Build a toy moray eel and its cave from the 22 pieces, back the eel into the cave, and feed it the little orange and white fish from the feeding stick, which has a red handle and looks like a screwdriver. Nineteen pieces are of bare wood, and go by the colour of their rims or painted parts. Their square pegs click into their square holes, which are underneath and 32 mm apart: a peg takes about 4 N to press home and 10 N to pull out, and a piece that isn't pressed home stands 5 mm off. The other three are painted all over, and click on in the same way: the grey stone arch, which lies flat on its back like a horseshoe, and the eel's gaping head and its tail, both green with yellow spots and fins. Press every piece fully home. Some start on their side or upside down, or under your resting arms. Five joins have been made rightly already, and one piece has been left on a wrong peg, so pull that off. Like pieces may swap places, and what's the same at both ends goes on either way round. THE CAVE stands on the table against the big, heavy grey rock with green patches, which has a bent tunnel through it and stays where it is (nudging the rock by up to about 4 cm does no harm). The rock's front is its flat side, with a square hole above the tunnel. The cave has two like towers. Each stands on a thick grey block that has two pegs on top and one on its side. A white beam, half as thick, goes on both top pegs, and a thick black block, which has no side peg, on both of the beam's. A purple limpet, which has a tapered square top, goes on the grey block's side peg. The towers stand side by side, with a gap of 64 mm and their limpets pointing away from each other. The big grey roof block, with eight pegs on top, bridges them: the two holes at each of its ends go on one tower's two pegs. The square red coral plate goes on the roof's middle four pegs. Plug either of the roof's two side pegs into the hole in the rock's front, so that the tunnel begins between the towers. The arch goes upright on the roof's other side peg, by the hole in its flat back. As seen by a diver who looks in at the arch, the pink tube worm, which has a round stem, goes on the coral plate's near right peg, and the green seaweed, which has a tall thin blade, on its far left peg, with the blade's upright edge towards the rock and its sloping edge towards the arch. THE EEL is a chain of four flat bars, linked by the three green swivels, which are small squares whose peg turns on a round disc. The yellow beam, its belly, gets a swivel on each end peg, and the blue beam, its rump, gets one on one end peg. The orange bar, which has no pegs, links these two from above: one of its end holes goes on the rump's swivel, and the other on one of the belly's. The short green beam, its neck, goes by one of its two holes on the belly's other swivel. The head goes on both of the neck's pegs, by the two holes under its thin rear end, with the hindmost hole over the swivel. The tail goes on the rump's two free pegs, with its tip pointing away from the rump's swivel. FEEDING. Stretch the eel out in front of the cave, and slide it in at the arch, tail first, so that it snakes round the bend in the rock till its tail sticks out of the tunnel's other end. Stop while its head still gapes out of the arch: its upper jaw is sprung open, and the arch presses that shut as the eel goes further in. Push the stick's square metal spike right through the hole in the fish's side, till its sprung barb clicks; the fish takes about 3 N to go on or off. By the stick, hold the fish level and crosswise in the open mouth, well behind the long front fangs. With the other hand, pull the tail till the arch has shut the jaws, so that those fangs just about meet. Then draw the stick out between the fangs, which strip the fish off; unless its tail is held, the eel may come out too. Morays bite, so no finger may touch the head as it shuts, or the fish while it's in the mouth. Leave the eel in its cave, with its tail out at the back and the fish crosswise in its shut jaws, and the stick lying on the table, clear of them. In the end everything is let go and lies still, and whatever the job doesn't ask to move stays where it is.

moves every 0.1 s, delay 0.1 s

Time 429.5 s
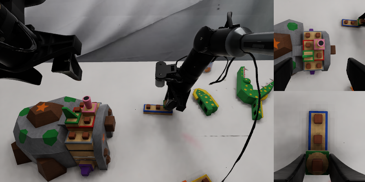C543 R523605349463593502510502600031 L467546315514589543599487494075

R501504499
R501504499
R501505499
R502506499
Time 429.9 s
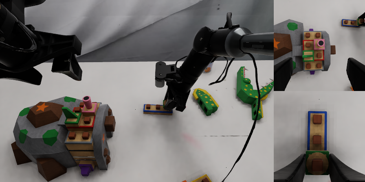C543 R523605349463593502510501600031 L467546315514589543599487494075

R502507499500500501490
R503507499
R503505498
R503504498
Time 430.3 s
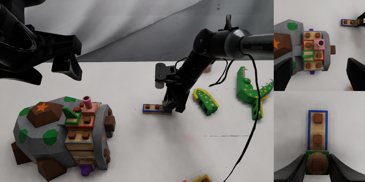C543 R523606349462592503509500600031 L467546315514589543599487494075

R503503498
R503503498
R503502498
R502502498
R502502498
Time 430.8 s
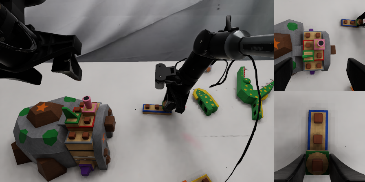C543 R523606349462592503509501600031 L467546315514589543599487494075

R502501499
R502501499
R502501499
R502501499
R502501499
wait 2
R503508497498500498490
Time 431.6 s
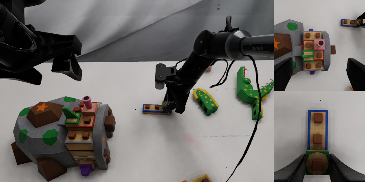C543 R523607349462592503509500600031 L467546315514589543599487494075

R505515495496499497490
R506521492495499496490
R507527489493499496490
R507525490494499496490
R505521490494499497490
R505521490494499497490
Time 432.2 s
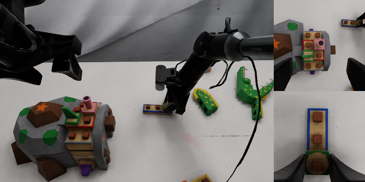C543 R523608349462593503509501600031 L467546315514589543599487494075

R506521491494499497490
R506521491494499497490
R503512495497499498490
R500502500500500500490
R499500501500500500490
R499497502501501501490
R500497502
R500498502
R500498502
R499498501
R499498501
R499498502
R499498501
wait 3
R500491500
R500483499
R501476487500499500490
R501469475500498500490
R502477464500497500490
R503487458500496500490
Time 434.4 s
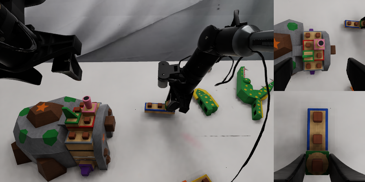C543 R525601343462593502510502600031 L467546315514589543599487494075

R503495460500496500490
R500497462502496501490
R498496466503496501490
R498495471503496501490
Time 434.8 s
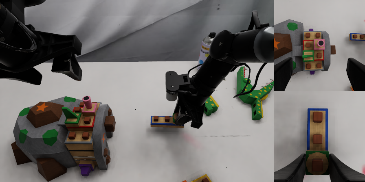C543 R529601329464593498507504600031 L467546315514589543599487494075

R497495479503497502490
R496497484503498502490
R496499487502498502490
R496500489502498501490
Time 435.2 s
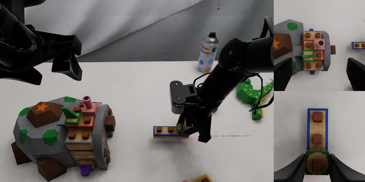C543 R530601321463593498504504600031 L467546315514589543599487494075

R495499491502498501490
R495499492502498501490
R494500496502498501490
R494502499502498501490
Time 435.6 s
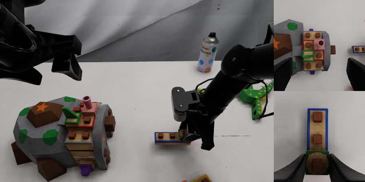C543 R531602317464593497503504600031 L467546315514589543599487494075

R494504501
R494503501
R494502501
R494501500
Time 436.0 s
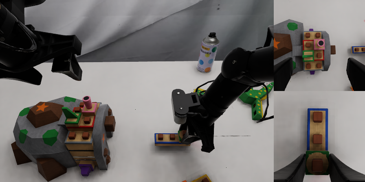C543 R531603318463593499503502600031 L467546315514589543599487494075

R494501500
R494501500
R494501500
R496501500
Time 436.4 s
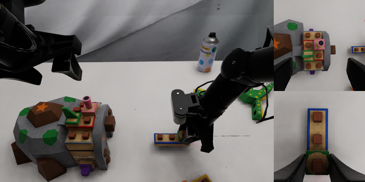C543 R530603317463593499502502600031 L467546315514589543599487494075

R497500501
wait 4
R500503501
R500506501
R500508501
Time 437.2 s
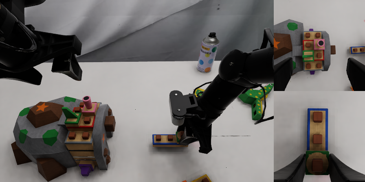C543 R529604318463593499502502600031 L467546315514589543599487494075

R500508500500501500490
R501508498
R501508497
R501508497
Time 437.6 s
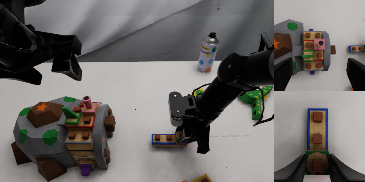C543 R529606318462593500503501600031 L467546315514589543599487494075

R501507497
R501505496
R501504496
R501503496
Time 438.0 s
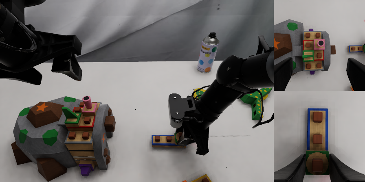C543 R529607319462593500503501600031 L467546315514589543599487494075

R501503496
R501502496
R501502497
R501501498
hold
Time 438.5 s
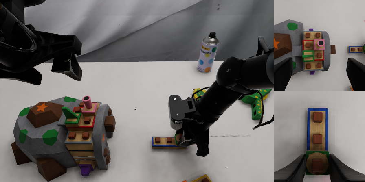C543 R529608318462593500503502600031 L467546315514589543599487494075

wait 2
R500500499500500499514
R500500500500500499514
R500500500500500500508
hold
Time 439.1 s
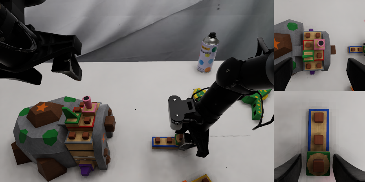C543 R529608317463593499502502600043 L467546315514589543599487494075

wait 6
R504491500
R508482501
R515473505500505499500
R520467508500510498500
R521475514500517498500
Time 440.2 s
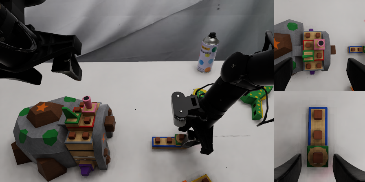C543 R532602318464593501506501600043 L467546315514589543599487494075

R521485517500521498500
R520493519500524498500
R520497521501525498500
R519497522502525498529
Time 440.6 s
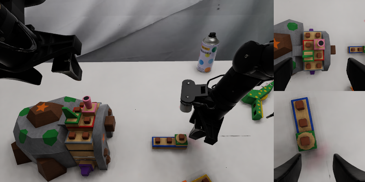C543 R538600322468595507530503595043 L467546315514589543599487494075

R520498523502525499529
R520498522502525499515
R520498522503525500500
R520498522503525500500
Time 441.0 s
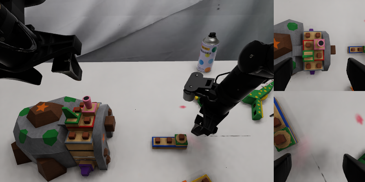C543 R543601328472595515551502586071 L467546315514589543599487494075

R521498522503525501500
R521498520503525501500
R522498520504525502500
R522498520504525502500
